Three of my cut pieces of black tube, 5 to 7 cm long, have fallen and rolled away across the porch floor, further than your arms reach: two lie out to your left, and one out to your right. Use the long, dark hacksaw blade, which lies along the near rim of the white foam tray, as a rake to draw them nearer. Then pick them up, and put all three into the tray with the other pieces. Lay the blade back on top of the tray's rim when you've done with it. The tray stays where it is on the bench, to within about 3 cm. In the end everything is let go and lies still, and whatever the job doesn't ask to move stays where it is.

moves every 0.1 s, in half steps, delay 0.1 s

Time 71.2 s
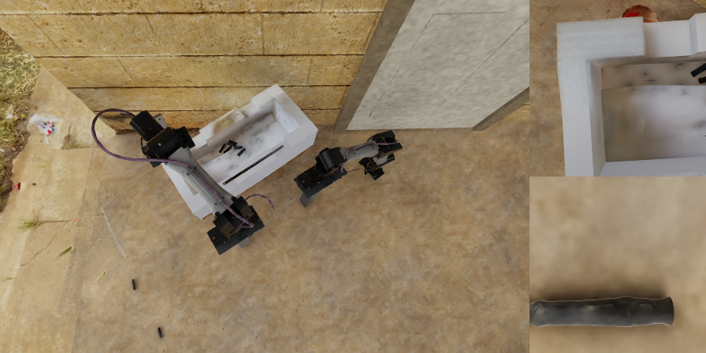C571 R651891393522596516559500419088 L419710347476588541585499552090

R501516504
R499516504
R499518504
R499516504
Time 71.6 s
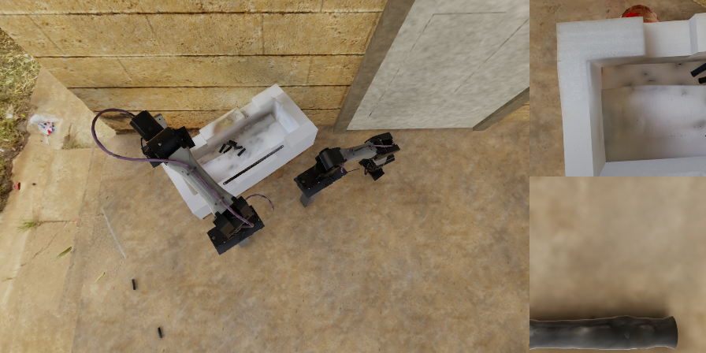C571 R652894393522596516559500419088 L419710347476588541585499552090

R499514504
R499514504
R499510504500502502495
R497506503500502502495
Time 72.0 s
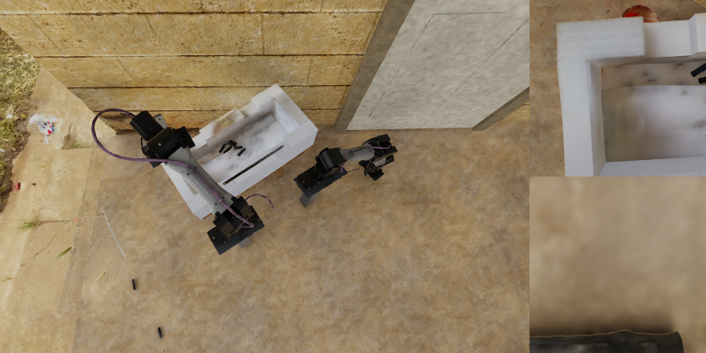C571 R653896394523596516559499419087 L419710347476588541585499552090

R493504502499502504492
R493504502499502504492
R493504502500502502492
R491504502500502502492
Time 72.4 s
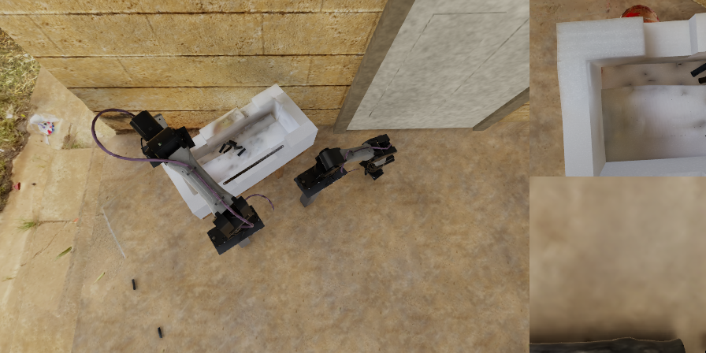C571 R653896394523596516558500419076 L419710347476588541585499552090

R492504500500500502492
R492504500500500502492
R492504500500500502492
R492502500500500502492
